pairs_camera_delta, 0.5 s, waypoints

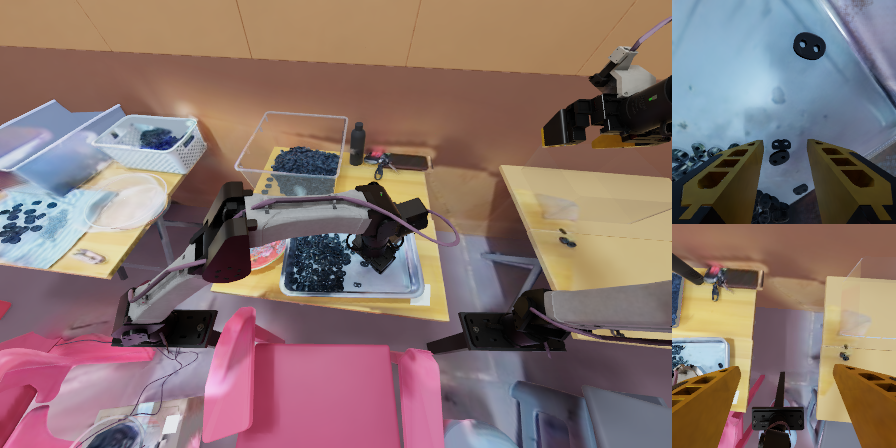R 450 -155 411, -1 11 99, 100 2 1, 94. L 97 95 587, 10 49 87, 69 60 -41, 44. Camera 558, 0 -56 -83

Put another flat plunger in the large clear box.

R: position x=+0 y=+0 z=+0 | L: position x=-3 y=+5 z=+6 rotation rx=+0.1 ry=-0.5 rz=+0.2 grip=+1
